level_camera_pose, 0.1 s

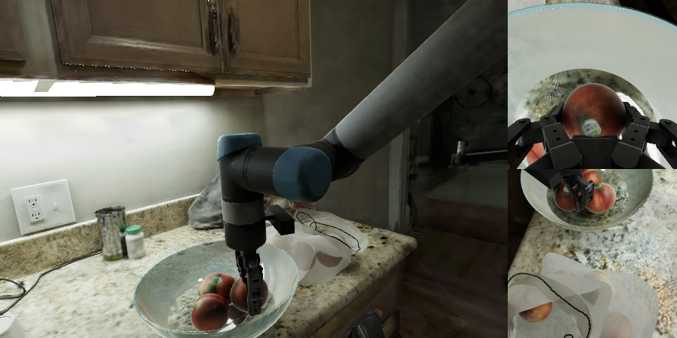R -28 329 475, 0 100 0, 23 0 -97, 64. Camera 380, -1 18 98, 100 6 0
R493582369500600500523500403064

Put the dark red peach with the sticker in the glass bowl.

R493585369500600500523500403066
